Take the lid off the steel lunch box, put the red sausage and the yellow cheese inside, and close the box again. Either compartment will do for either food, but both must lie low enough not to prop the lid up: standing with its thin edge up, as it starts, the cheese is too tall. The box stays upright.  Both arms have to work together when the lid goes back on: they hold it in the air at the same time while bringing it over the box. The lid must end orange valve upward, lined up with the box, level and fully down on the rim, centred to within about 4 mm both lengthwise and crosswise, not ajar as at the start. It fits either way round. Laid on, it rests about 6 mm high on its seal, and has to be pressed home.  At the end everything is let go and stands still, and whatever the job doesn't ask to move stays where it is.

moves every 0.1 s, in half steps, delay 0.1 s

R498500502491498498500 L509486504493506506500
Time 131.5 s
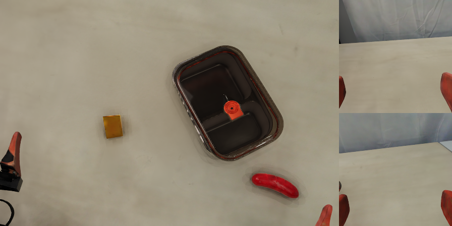C572 R577676265533525591594504465099 L426671302518518597598505481099

R495500505480494494500 L518470508486510511500
R490498512465486491494 L547444527472524522500
R485494518454480487494 L571422544464536530500
R483494526448474485493 L598424565459548536500
R483496532443468484495 L615436577457554538500
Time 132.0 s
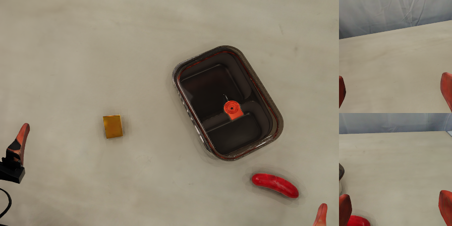C572 R575677267526545586596493474092 L436661308529540587592514463099

R480500541445462483493 L632462582460558533500
R475502546448454487495 L642480580461560529500
R471504553452448494494 L649502574465560526500
R468506560456444497500 L650516568468560523500
R467510566461442500494 L652536557471560519500
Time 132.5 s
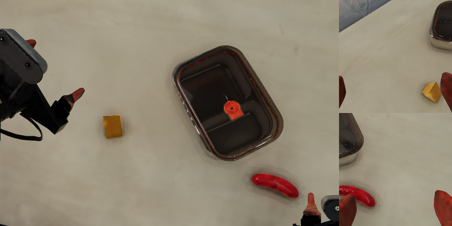C572 R570677276505573568598482512082 L464658326546570554564516425099

R468514570466442503495 L651548547475560516500
R467518575471440508493 L653560534476560511500
R468522577476438511495 L651570524477558509500
R470524570484442512495 L641576510479556507500
R473524565489448515500 L631580502480554504500
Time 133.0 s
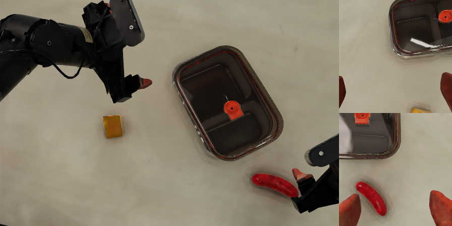C572 R563681291476585547584494553073 L495672335554582520528505404099

R479518552495460513500 L603564494484544503500
R484516540496468511500 L577550489488534501500
R488512529498476509500 L553532489492522500500
R491508523500482508500 L543522489493518497500
R495504513499490506500 L529510492495512497500
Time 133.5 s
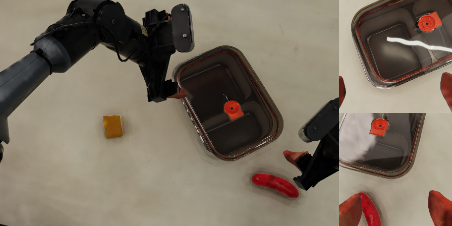C572 R561685299462584538572500570072 L509684335554584502507498400099

R497500507499494504500 L519500492497508497500
L513496493
L511494494
L511494494
L509494494
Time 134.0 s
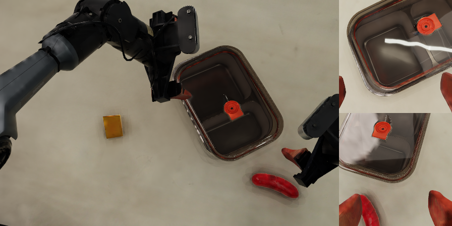C572 R560685300460584537570502572072 L511685335555584500504497400099

L507496494
L505498497
hold
hold
hold
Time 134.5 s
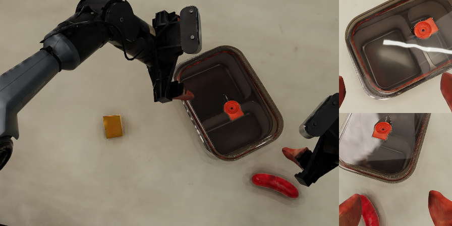C572 R560685300459584537569502572072 L512684334555583499503497400099

hold
R495522503492500493500 L487522505499498515500
R489544505485500487500 L471544508498498527500
R485566507481498480500 L452568517497496542500
R486576511482498475500 L441582521499494551500
R492572510490500482500 L455580518500494539500
